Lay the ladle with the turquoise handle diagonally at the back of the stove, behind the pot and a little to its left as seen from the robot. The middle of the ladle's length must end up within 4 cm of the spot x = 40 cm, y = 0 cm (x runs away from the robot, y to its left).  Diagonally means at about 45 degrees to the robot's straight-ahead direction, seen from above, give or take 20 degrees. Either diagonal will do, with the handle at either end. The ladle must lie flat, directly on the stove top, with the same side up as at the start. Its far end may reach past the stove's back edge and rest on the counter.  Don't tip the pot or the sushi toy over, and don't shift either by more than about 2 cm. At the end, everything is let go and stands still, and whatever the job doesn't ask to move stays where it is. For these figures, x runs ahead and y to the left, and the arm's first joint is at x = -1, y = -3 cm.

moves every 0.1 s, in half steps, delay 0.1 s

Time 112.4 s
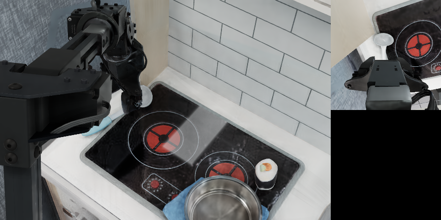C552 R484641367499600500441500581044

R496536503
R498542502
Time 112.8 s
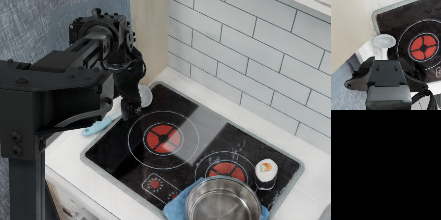C552 R484646368499600499441500581044

R500518502
R500512500502500500460
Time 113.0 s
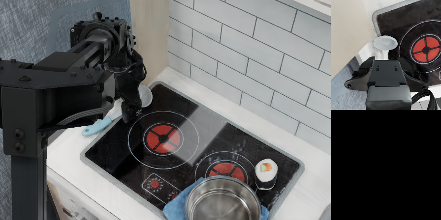C552 R484648368499600500441500581044

R502506500502500500460
R502504498500500500471
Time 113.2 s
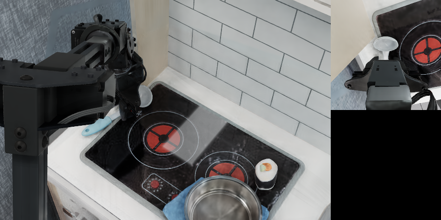C552 R484649368499600500441499581020

R500504498500500500489
R500504498500500500489
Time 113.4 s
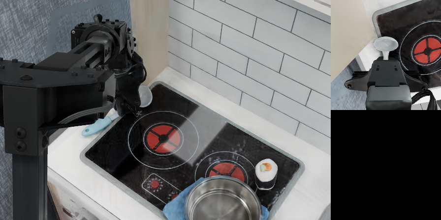C552 R484649368499600500441499581012

R501504496500500500489
R499492496
R502478498
R506460497
R513448493
R512458500
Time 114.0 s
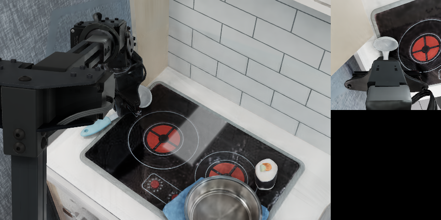C552 R484646367499600498441501581012

R507476503
R504490499
